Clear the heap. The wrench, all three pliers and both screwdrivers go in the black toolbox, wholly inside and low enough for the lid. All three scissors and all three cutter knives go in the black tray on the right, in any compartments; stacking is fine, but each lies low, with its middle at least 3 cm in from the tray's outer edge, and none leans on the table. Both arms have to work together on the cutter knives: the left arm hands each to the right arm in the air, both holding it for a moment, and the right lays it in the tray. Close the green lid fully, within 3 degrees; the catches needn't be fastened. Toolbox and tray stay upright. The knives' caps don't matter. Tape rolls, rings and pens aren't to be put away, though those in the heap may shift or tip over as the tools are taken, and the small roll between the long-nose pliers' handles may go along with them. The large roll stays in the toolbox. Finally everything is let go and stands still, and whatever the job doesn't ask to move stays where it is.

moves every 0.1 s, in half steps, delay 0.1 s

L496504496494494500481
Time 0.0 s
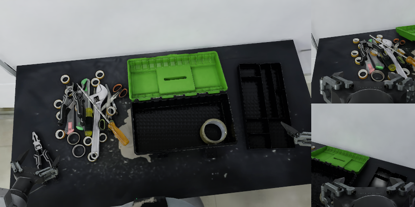C572 R600682305459559570586501550103e615653164 L407723281510560579599501486104e441685140

L490508491488488497481
L489510489482482497486e394416462
L485514485476478497500e307338449
L490532467466478494500e279310480
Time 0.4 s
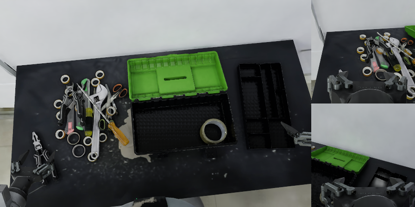C572 R600682305459559570586501550103e615653164 L404723280503566575600498498085e431678138

L490536463462474494500e306340523
L488534465462474496500e343382553
L488526471466476496500e380426565
L485520477472478496500
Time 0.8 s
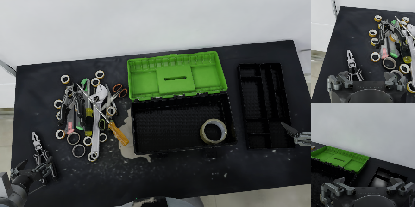C572 R600682305459559570586501550103e615653164 L400730274494582557598495519085e396651141

L483516483476480497500
L488508493484486499500e447476547
L486506495488488501500e451468547
L489510489486488499500
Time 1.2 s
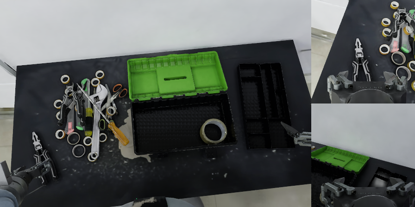C572 R600682305459559570586501550103e615653164 L398733270489590542594496533085e383646152

L488508493488490499500
L488504497492492500500e468466538
L492504498494492498500e470456534
L492508492492494500500
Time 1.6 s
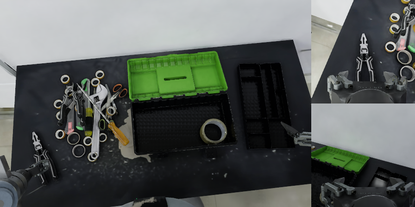C572 R600682305459559570586501550103e615653164 L396734269488593534592498540085e376641160

L490508491490492499500
L492506496492492500500
L492500502e487482519
L496500502e493484512
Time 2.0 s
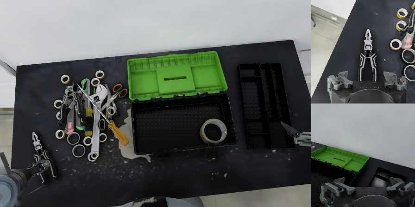C572 R600682305459559570586501550103e615653164 L395736267487595528590500545085e373638165

hold
hold
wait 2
L502514506
L505528510500502500500
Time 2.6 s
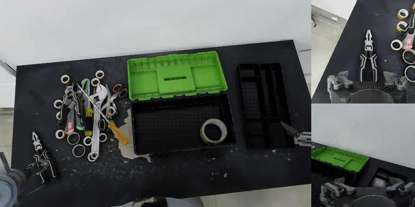C572 R600682305459559570586501550103e615653164 L395736267486595528589500545085e372636167

L505542512
L505548514498504500500
L497550514
L491550514
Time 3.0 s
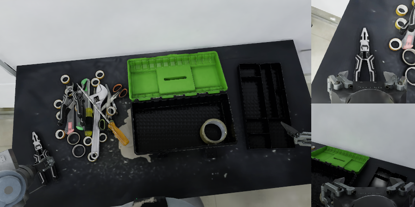C572 R600682305459559570586501550103e615653164 L396744271487595528590499543085e367635176

L492542508
L494532504
L498518500500500500460
L498506500500500500460
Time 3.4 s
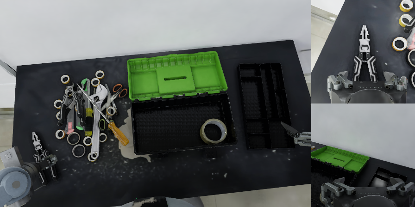C572 R600682305459559570586501550103e615653164 L395752273487595528591500542079e364634185

L498502498500500500460
L500500500500500500460
L500500500500500500460
L500500500500500500460
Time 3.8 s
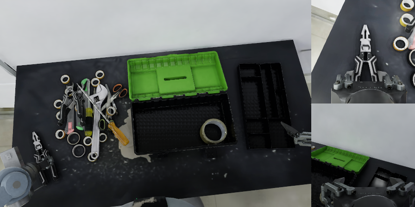C572 R600682305459559570586501550103e615653164 L395752273487595528591500542057e364634185

L500482500
L500464500
L504438506
L506424508
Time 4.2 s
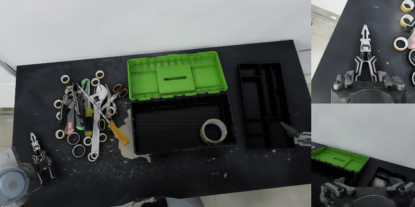C572 R600682305459559570586501550103e615653164 L395748272487596526590500543057e365634181

L505434510
L503450510
L502472506e502492492
L502488506e498490502
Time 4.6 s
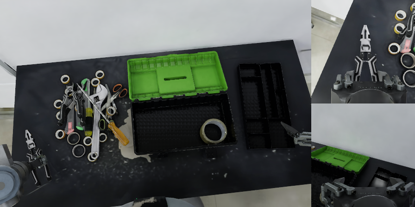C572 R600682305459559570586501550103e615653164 L395737272487595527590500543057e368636174

L502498500
L504496502
L502496502
L502496502
L502496502
L502496502
L500496502
L500496502
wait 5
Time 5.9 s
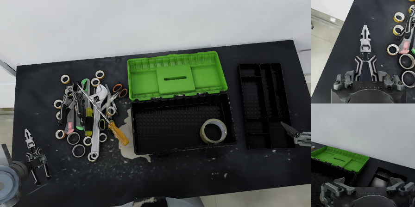C572 R600682305459559570586501550103e615653164 L395736273487595528590500543057e368635174

L518494505500508500490
L535488510500516498490
L555484515500524498490
L563480518500528498490
L569478518500530498490
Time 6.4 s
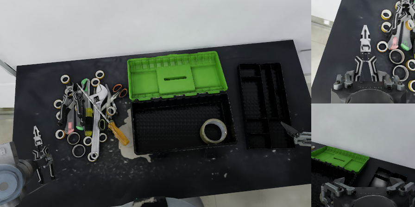C572 R600682305459559570586501550103e615653164 L403734274491595528595499531057e367635177

L567478518500530498490
L569480516500532496490
L569480518500532496490
L567482518500532498490e485488557
